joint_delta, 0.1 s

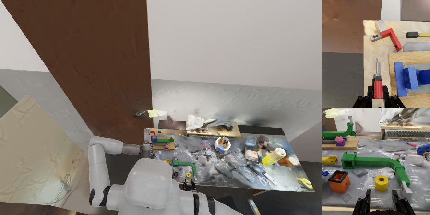R joints -33 65 -63 -115 4 -37 -75, 194 -248 26, 97 4 -24, 5 -100 1, 40. L joints -84 28 115 -107 -129 -12 68, 462 96 45, 61 3 -79, 6 -100 0, 19. Camera -102 -39 1193, 65 4 -76, 8 -100 2

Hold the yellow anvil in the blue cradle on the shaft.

R463480545497513505516501 L500500500500500500500486
